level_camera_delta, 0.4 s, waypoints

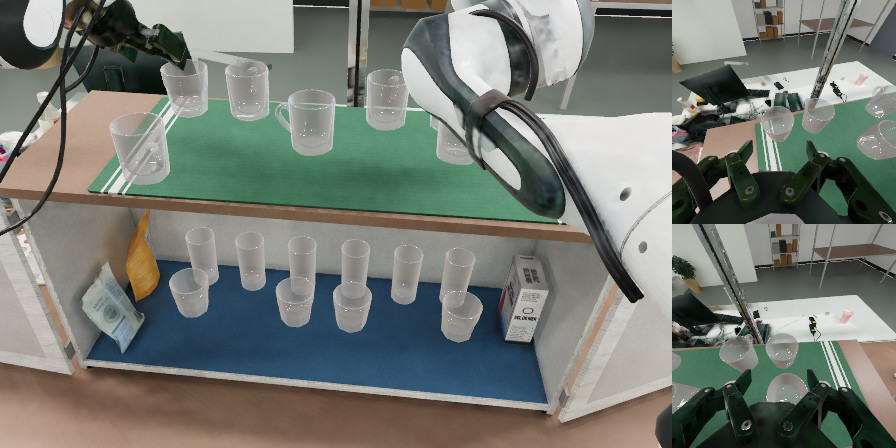R 198 323 795, 9 71 70, 99 1 -13, 88. L -275 327 842, 26 71 65, 94 -3 -35, 87. Camera 903, 1 61 79, 100 -2 0

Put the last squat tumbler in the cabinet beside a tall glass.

R504491518502496499500 L498486518505501502501
